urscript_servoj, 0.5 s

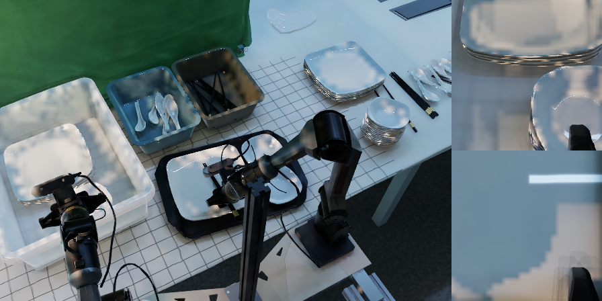R joints 65 92 -39 -43 36 98, 199 -84 40, 44 1 -90, 3 -100 0, 36. L joints -7 39 -37 11 41 -14, 237 300 239, 79 4 -62, 5 -100 0, 30. Camera -410 213 1142, 55 -27 -79, -44 -90 0
servoj([1.1262, 1.6114, -0.6775, -0.7583, 0.6210, 1.7107]) # right
rq_move(163) # right
servoj([-0.1209, 0.6877, -0.6529, 0.1908, 0.7111, -0.2503]) # left
rq_move(179) # left

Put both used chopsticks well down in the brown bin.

servoj([1.0895, 1.6743, -0.6738, -0.8272, 0.5683, 1.7755]) # right
rq_move(166) # right
